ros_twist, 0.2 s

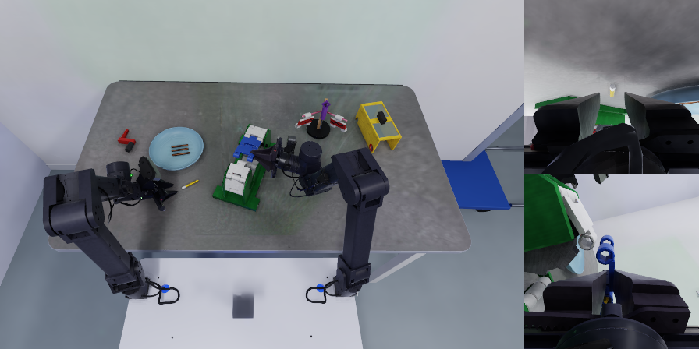R 387 -31 154, 33 95 0, 21 -8 97, 6. L 321 249 32, 41 -66 -63, 84 54 -1, 27. Camera -166 -34 928, 52 -2 -85, -1 -100 2

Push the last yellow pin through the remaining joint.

right_twist: {linear: {x: 0.000, y: 0.000, z: 0.000}, angular: {x: 0.00, y: 0.00, z: 0.00}}
right_gripper: {position: 0.000}
left_twist: {linear: {x: 0.000, y: 0.000, z: 0.000}, angular: {x: 0.00, y: 0.00, z: 0.00}}
left_gripper: {position: 0.028}
